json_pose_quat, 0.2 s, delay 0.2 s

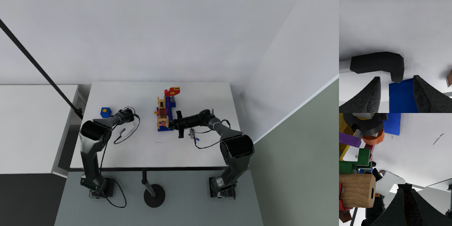R 285 -46 125, 7 79 -60, -97 -8 -21, 10. L 396 279 27, 41 51 -76, -78 63 0, 39. Camera -120 -36 980, 50 -1 -87, 0 -100 1
{"right": {"position": [0.285, -0.046, 0.125], "rotation": [0.366, -0.690, 0.571, 0.254], "gripper": 0.010}, "left": {"position": [0.396, 0.279, 0.027], "rotation": [0.312, -0.404, 0.847, 0.150], "gripper": 0.039}}

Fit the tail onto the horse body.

{"right": {"rotation": [0.365, -0.689, 0.572, 0.254], "gripper": 0.000}, "left": {"position": [0.397, 0.279, 0.021], "rotation": [0.309, -0.405, 0.848, 0.148], "gripper": 0.038}}
